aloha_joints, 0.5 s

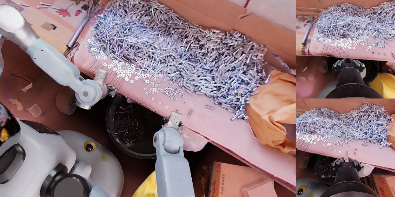R joints -153 -2 101 121 101 -34 27, 435 -332 65, 50 11 -86, 21 -98 0, 23. L joints 145 74 -99 -113 -152 -20 -77, 417 -15 64, 42 4 -91, 10 -100 0, 23. Camera 134 -373 1231, 26 16 -95, 51 -86 0
[2.530, 1.286, -1.722, -1.969, -2.660, -0.349, -1.351, 0.23, -2.671, -0.041, 1.764, 2.108, 1.758, -0.589, 0.475, 0.22]

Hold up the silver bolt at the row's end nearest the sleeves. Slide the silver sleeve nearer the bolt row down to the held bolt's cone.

[2.598, 1.308, -1.679, -1.864, -2.621, -0.337, -1.287, 0.22, -2.726, -0.180, 1.727, 1.976, 1.768, -0.485, 0.479, 0.22]
